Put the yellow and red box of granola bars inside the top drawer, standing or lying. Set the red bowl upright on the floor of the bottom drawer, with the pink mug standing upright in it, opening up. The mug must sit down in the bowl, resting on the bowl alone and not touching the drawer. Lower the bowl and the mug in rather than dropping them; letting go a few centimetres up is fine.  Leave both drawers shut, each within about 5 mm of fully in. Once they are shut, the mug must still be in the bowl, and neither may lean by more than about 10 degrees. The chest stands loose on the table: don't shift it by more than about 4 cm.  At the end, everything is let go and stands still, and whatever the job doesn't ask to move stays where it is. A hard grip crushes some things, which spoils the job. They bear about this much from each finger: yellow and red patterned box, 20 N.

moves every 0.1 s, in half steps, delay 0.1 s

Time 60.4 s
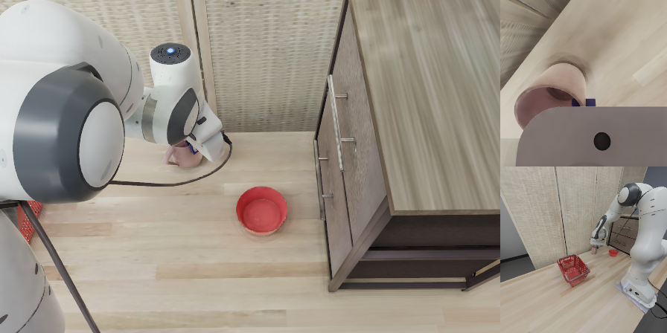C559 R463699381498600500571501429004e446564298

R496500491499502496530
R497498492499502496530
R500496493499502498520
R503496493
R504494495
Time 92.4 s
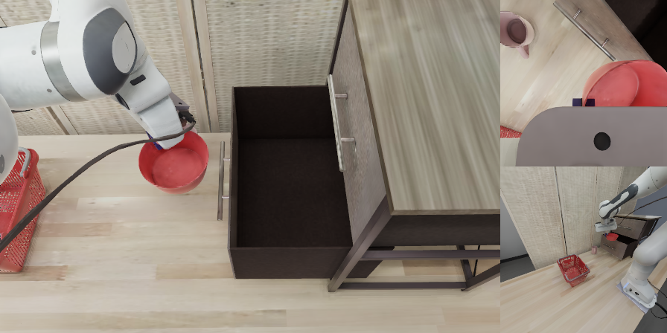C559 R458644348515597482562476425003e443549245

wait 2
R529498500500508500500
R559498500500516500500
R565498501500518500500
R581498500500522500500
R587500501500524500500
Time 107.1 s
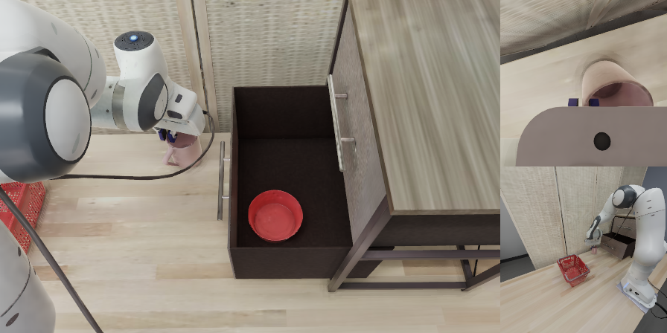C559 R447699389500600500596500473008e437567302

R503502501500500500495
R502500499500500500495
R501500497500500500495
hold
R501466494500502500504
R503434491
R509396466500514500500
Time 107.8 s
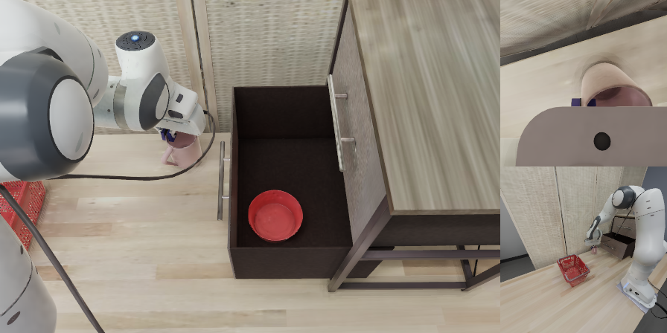C559 R447698390500600501596500473005e438565300

R515366438499524498500
R518350407497534499500
R512384409497528499500
R509388396497530499500
R506392389496534498500
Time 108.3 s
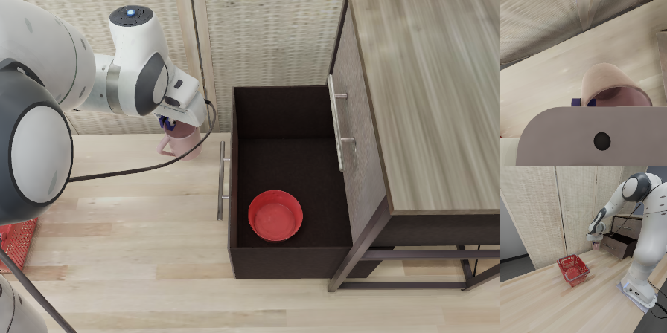C559 R451678383499600502591502460005e440557285

R510384379496540498500
R511372374496544498500
R505402397497532499500
R506400396497532499500
R510400391497536499500
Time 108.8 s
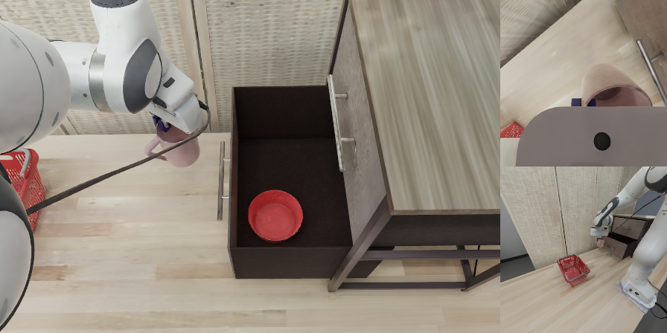C559 R453660369499600501581501442005e442550263

R516390382497542499500
R519380375499544498500
R520374373499546498500
R517384379501542497500
R513398389501538497500
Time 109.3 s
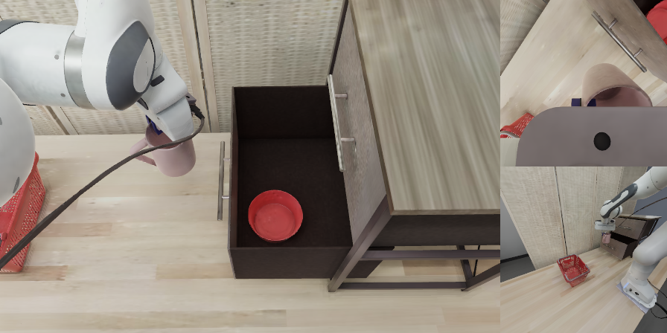C559 R457639354499600500564501423005e443550241

R507436415501526497500
R502470441498516497500
R500494460496510498500
R499506472495506496500
R499508477495506496500
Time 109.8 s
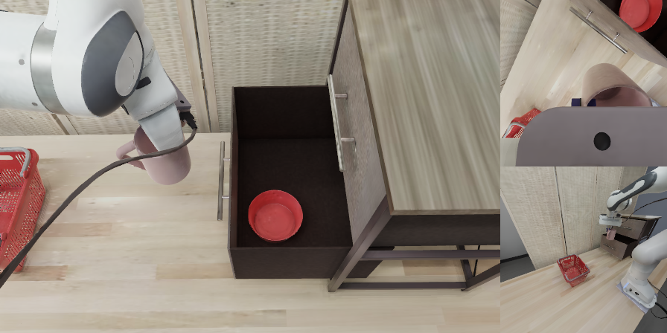C559 R458631346498600502557503418005e442553227

R500506478495506496500
R501502480496504498500
R500498486
R501496490
R499496496
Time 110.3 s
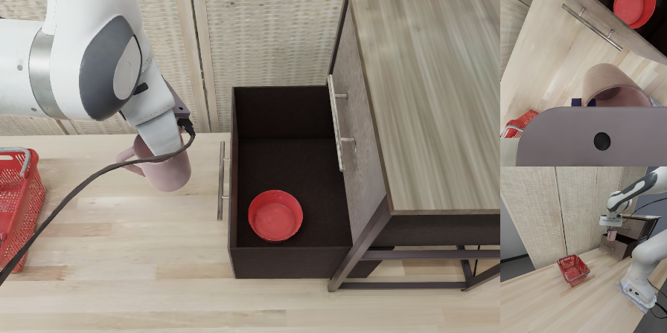C559 R458632343500600500555500417005e442553226

hold
hold
hold
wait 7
R531500504500510500500
R560500504500520500500
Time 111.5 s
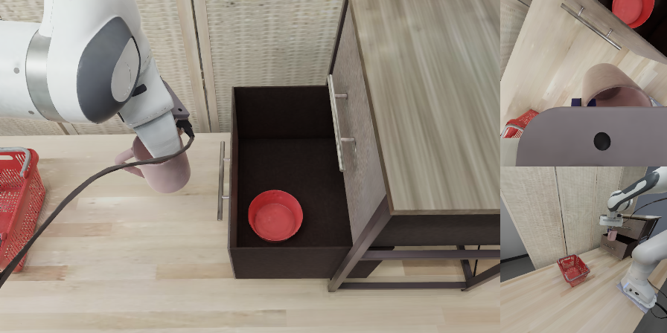C559 R458631343500600500555500416005e442553225

R570498505500522500500
R585494507500526500500
R593492511502528499500
R600492514501532497500
R579492515501526497500
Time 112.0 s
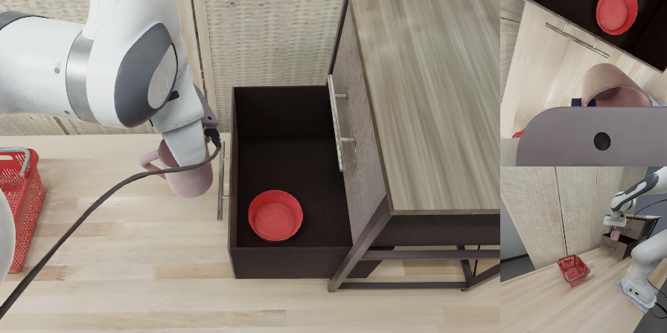C559 R472632341499600500541500409005e442553228

R580492517501526497500
R585492517501528497500
R597492518501532497500
R580494517502524499500
R585494517502526499500
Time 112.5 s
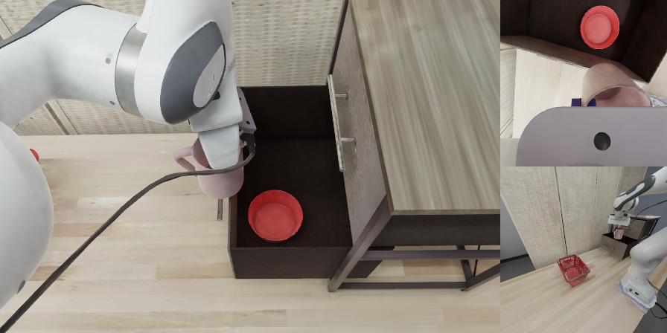C559 R487631341499600499525499403005e442551233

R589494519502528496500
R599492519502532496500
R580494517502524496500
R585500517501526497500
R587508517502528499500
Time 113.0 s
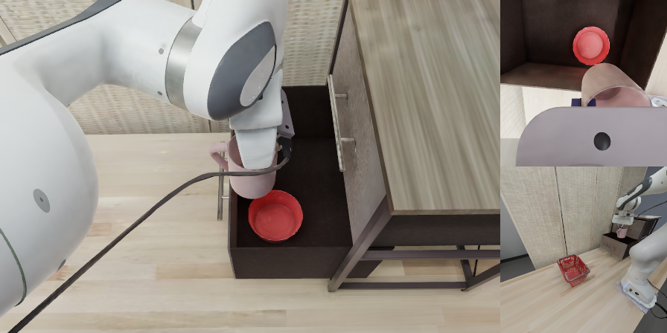C559 R501631341499600499510499400005e444550239

R591512519502530499500
R574540519503526498500
R551564519503522498500
R529582519503518501500
R514596517504516502500
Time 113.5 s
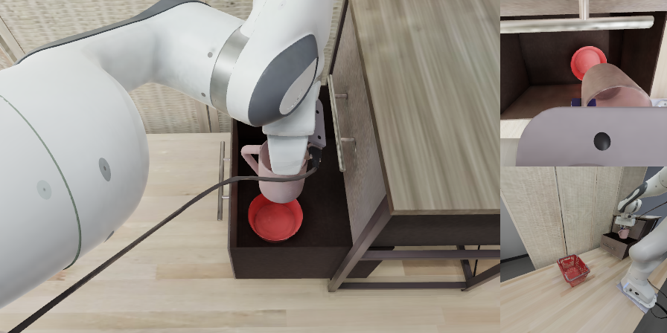C559 R513638342501600498495498400005e446550248

R506602513504514502500
R504602509506512501500
R503576508506510501500
R502574506506508501500
R502576506507508500500
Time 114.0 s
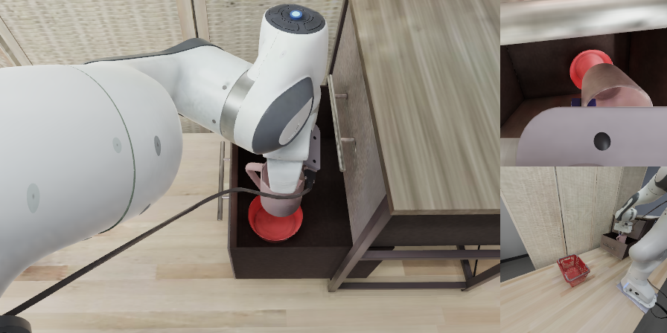C559 R513655343500600497490497401005e449550257

R502588506507506500500
R502572503506506501500
R503578505506504501500
R504578507506504501500
R506578506507502500500
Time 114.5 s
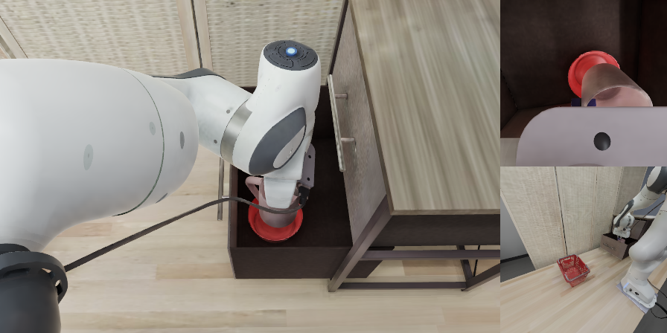C559 R513669343500600497487497401005e451551265

R505574504
R505550504
R505540504
R503532505506498501500
R503530505506498501500
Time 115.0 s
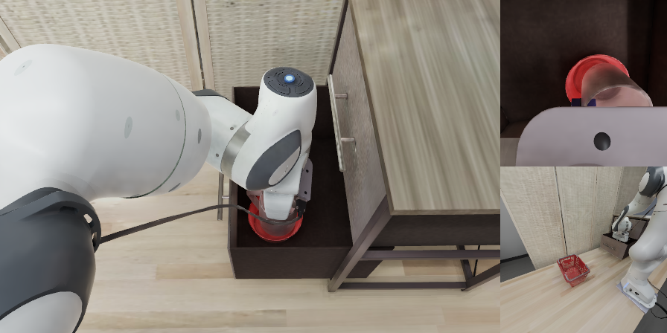C559 R513680343500600497486497401005e453553272

R502530506506498501500
R502528506507498500500
R502526506507498500500
R499524506507498500500
R499522506
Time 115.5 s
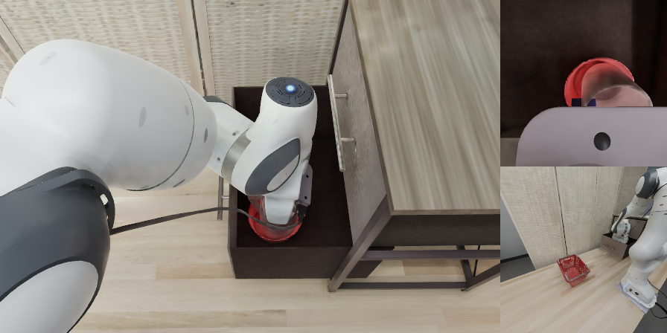C559 R514684343500600497486498401005e454554276

R499520506
R499514506
R501508504
R501504504
R501502504
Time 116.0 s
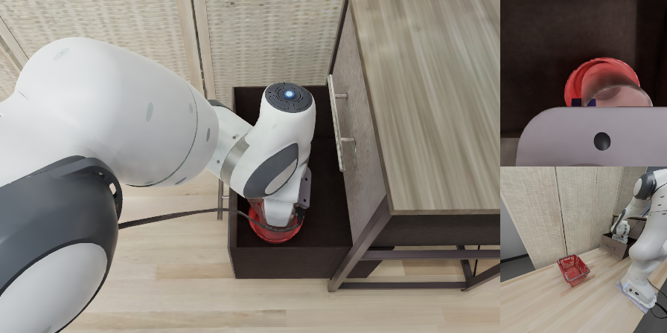C559 R514687343500600498487498401005e454555278

hold
hold
hold
hold
hold
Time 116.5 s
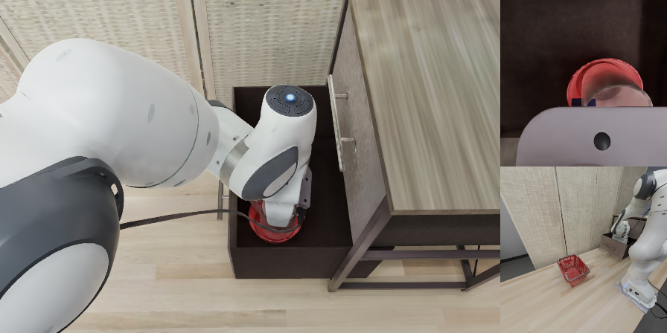C559 R514687343500600500487500401005e454555278

hold
R499500498500500500529
R499500498500500500529
R499500498498500501519
hold
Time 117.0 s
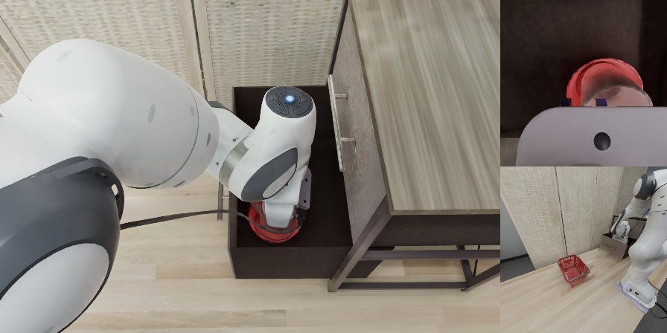C559 R514687343500600500487500401032e454555278

hold
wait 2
R498460501495496492500
R498426501491492482500
R493380500486488471500
R484348498484488465500
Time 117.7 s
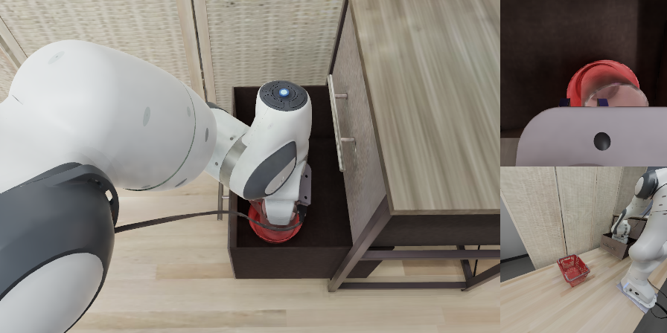C559 R514682344507600497493497400033e453554273

R476330496485488462500
R471326492484488460500
R458338494483488459500
R447354499482488454500
R431402507484488458500
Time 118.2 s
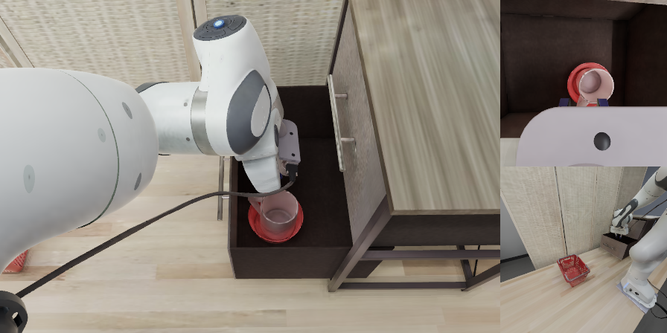C559 R509652344532594489503487401033e446550254

R418444513485490462500
R413478516486492464500
R410500516485492467500
R411508517488492467500
R412508519488492467500
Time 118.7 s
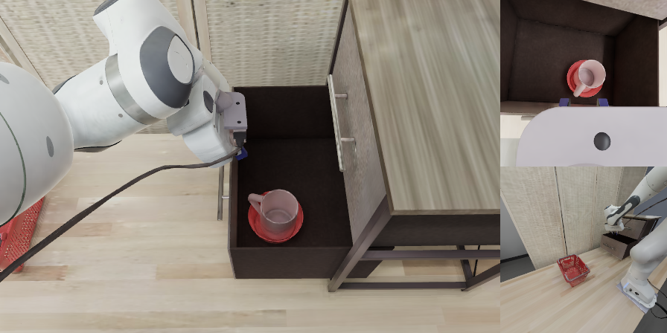C559 R491645347551585485508478403033e441549249

R440506515491496475500
R443516515491494472500
R443526518489492469500
R458524516493494474500
R474548512493494474500
